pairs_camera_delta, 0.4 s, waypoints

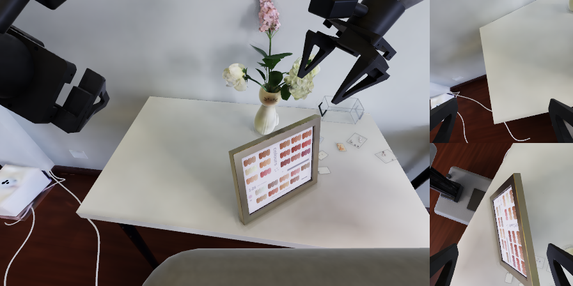R 184 -104 373, -46 73 50, -34 -67 66, 89. L -189 -78 279, 1 -10 99, 87 50 5, 89. Base. Camera 574, 0 -70 -72

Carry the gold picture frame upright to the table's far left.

R: position x=+0 y=+0 z=+0 grip=-1 | L: position x=+0 y=+0 z=+0 rotation rx=+0.1 ry=+0.0 rz=+0.1 grip=-1 | base forward=+19 left=-2 turn_left=+0.5
